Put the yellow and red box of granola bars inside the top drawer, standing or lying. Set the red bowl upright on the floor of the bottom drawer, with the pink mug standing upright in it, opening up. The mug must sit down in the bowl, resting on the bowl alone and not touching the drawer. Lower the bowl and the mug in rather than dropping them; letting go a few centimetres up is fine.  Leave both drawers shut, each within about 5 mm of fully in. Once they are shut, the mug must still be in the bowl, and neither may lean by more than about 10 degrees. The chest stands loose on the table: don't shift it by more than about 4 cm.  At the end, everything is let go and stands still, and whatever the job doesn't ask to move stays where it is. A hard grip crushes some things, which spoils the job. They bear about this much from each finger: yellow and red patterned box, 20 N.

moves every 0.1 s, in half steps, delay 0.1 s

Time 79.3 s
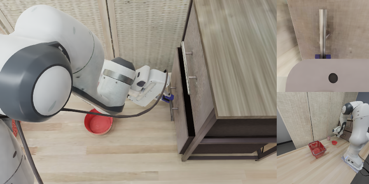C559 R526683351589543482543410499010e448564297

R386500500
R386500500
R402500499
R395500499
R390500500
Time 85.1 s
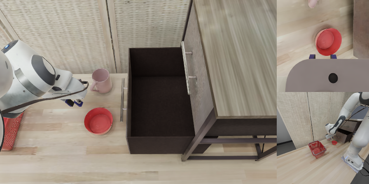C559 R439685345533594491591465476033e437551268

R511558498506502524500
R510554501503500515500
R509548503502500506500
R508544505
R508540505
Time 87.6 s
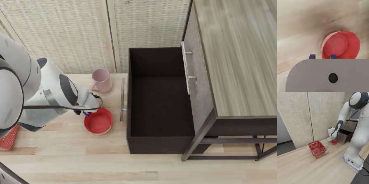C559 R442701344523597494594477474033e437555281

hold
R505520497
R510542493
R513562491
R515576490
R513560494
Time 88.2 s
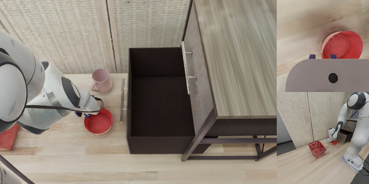C559 R442707343523597494594477474033e437557285

R510538501
R506518506500500500494
R505504508502500499494
R506498506502500499489
R505498504502500499489
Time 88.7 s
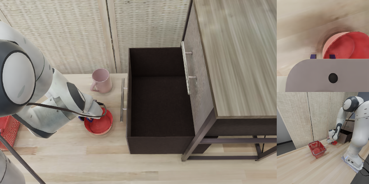C559 R443712343523597493594477474025e436560292

R503498501500500500489
R500498500500500500489
R497498499500500500491
R497498499500500500493
R497498499500500500495
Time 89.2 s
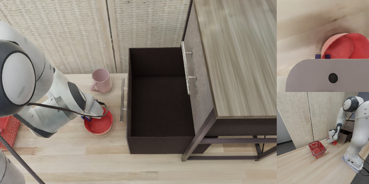C559 R444712343523597494594476474005e436560291

hold
hold
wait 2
R502466499500502500504
R502434499
R510394501500512500500
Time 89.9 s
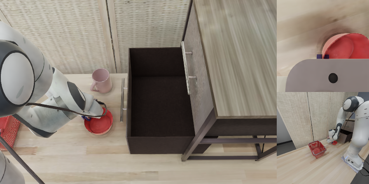C559 R444710344522597494593477472003e437558288

R518362498498520501500
R526344493498528501500
R533338488498532501500
R537338488498534501500
R538342489497536502500
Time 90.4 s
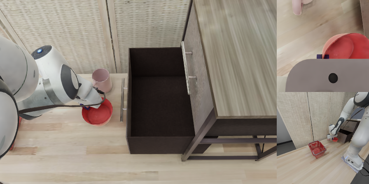C559 R448686346521597491586477455003e440551269

R537346495497536502500
R538348499496538501500
R539352501497540499500
R537352502497542499500
R534368502497538499500
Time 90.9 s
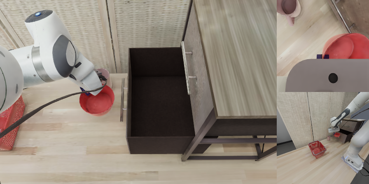C559 R455659348517598486573478435003e443549250

R530382502497534499500
R519422500496524498500
R509456496494514499500
R504482495494508499500
R502494492494506499500
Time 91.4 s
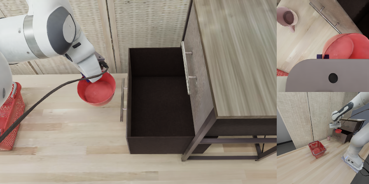C559 R458644349515598485564479426003e443550244

R503496493494504499500
R501496494494504499500
R502496496
hold
hold
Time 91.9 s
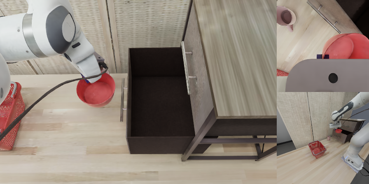C559 R458644347515597483563477425003e443549244

hold
hold
hold
hold
hold
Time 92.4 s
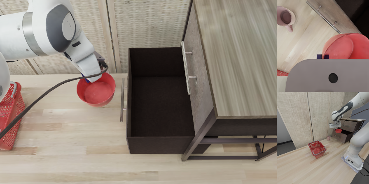C559 R458644348515597482562476425003e443549245

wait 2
R529498500500508500500
R559498500500516500500
R565498501500518500500
R581498500500522500500
R587500501500524500500
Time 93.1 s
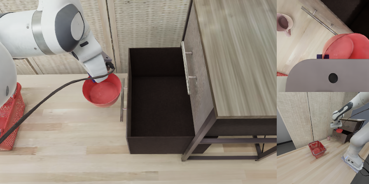C559 R466643348513597481556477420003e443549246

R595500503499526498500
R573500503499520498500
R574500504499520498500
R579500504499522498500
R590498503499526498500
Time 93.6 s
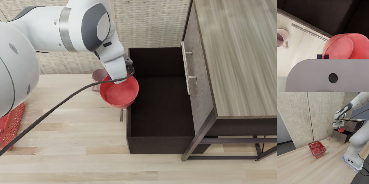C559 R481643348510597480544478413003e444549250

R572500501497520499500
R575500501497522499500
R577500505497522499500
R589500504497526499500
R570500505498520501500
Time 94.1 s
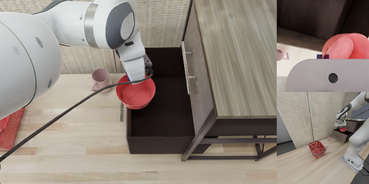C559 R496643347507597478530477407003e446550255

R572514504498522501500
R573526505500524500500
R568530506500522500500
R550554508499518498500
R533576510501514497500
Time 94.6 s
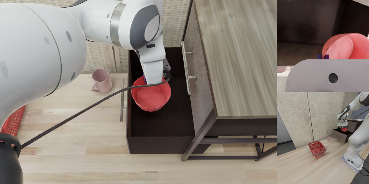C559 R508646347503597476517476404003e448551263

R518594512502510496500
R508576509503506498500
R505580504503506498500
R504584499504506499500
R503594498506506498500
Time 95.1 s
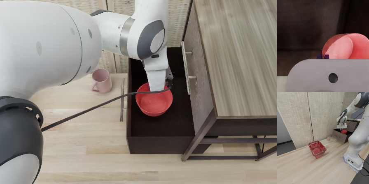C559 R509660349502597475512474404003e450553272

R504576495505504497500
R503580493505502497500
R502582496505502497500
R502592496506502498500
R501572494
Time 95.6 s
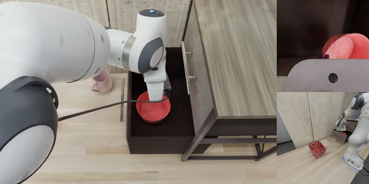C559 R510675349502597475510475404003e452555280

R503578493
R502578496
R502578496
R502572496
R501550497
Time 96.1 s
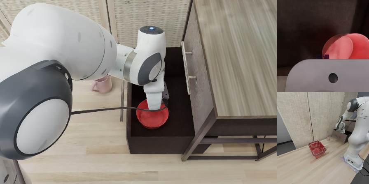C559 R510689348501597475508475404003e454559288

R501540497504496499500
R501532497506496498500
R502530499506494498500
R502528499506494498500
R501526497504494499500
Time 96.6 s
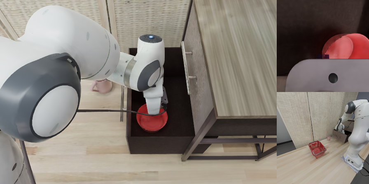C559 R510695348502597474507474404003e455562293

R501524497504494499500
R502522499506494501500
R502522499507494500500
R504516499506494498500
R504510499506494498500
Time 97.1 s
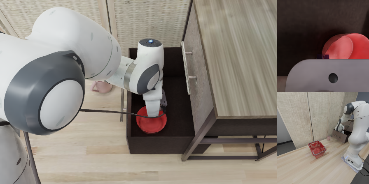C559 R509699348501597474507474404003e455564295

R502506499506494498500
R503502501506494498500
R502500499506494498500
R502500499506494498500
R501500497504496499500
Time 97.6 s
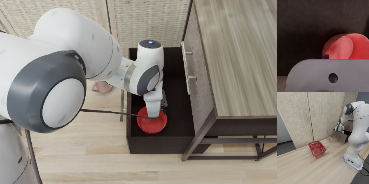C559 R510700349502597475508475403003e456564296

R498500494503498501532
R498500494503498501532
R498500494501500502521
R498496497
R497494499
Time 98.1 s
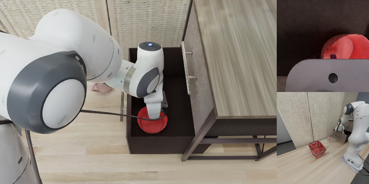C559 R510701348502597477510476403033e456564296

R498494501
R498494501
R497494499
R497496499
R496498498
